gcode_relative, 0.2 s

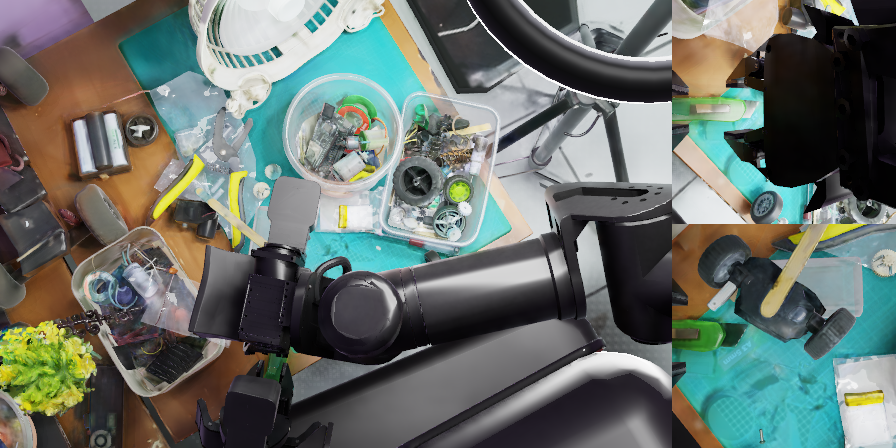R 297 53 52, 0 0 -100, -65 -76 0, 35. L 244 97 63, 54 -46 -70, -66 -75 -1, 19. Camera 168 58 1246, 16 -9 -98, -51 -86 0

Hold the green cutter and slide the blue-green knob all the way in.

T1 G91 G1 X0.0 Y0.0 Z0.0 A0.0 B0.0 C0.0 S35.5
T2 G91 G1 X-0.3 Y0.0 Z0.1 A0.0 B0.0 C0.0 S18.2
